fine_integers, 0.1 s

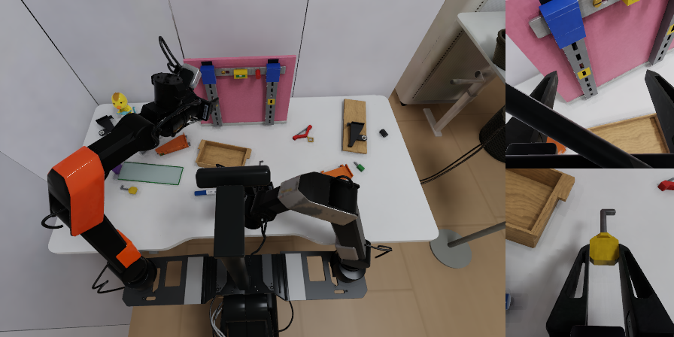R 251 -62 59, 92 -16 -36, -6 -96 28, 23. L 392 83 282, 84 -36 -40, -44 -89 -13, 74. Camera -147 -32 806, 49 -1 -87, -5 -100 -1
25112,-6197,5923,23909,1548,15942,2342,39179,8319,28153,24208,-6799,16368,7396

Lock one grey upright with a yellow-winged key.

28486,-6366,7288,22469,4184,14720,1043,37285,9318,29403,23797,-7605,16123,7534
